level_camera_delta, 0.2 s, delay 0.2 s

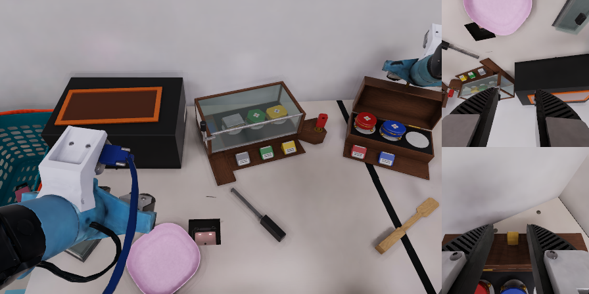R 485 464 605, 26 68 68, 94 0 -35, 44. L -148 387 216, 13 77 63, -98 0 20, 48. Camera 752, 0 77 63, 100 0 0

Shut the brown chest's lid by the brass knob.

R500499497500500500456 L500500500500500500501
